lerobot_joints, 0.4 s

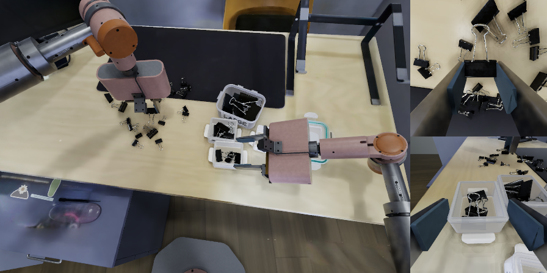R joints 124 -80 -99 -52 78 87 -94, 480 -127 45, 0 90 -44, 100 0 0, 64. L joints -140 -99 147 -50 -36 89 124, 584 132 50, -1 -1 -100, -15 99 -1, 31. Camera 293 -95 569, 39 11 -91, 13 -99 -6
{"right_j1.pos": 123.7, "right_j2.pos": -80.0, "right_j3.pos": -98.7, "right_j4.pos": -52.0, "right_j5.pos": 77.6, "right_j6.pos": 86.9, "right_j7.pos": -94.4, "right_grip.pos": 82, "left_j1.pos": -139.7, "left_j2.pos": -99.2, "left_j3.pos": 146.6, "left_j4.pos": -50.3, "left_j5.pos": -36.0, "left_j6.pos": 89.2, "left_j7.pos": 124.0, "left_grip.pos": 40}

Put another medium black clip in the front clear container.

{"right_j1.pos": 123.6, "right_j2.pos": -79.9, "right_j3.pos": -98.8, "right_j4.pos": -52.0, "right_j5.pos": 77.5, "right_j6.pos": 86.9, "right_j7.pos": -94.5, "right_grip.pos": 76, "left_j1.pos": -135.9, "left_j2.pos": -103.5, "left_j3.pos": 143.3, "left_j4.pos": -58.8, "left_j5.pos": -32.1, "left_j6.pos": 93.2, "left_j7.pos": 90.1, "left_grip.pos": 33}
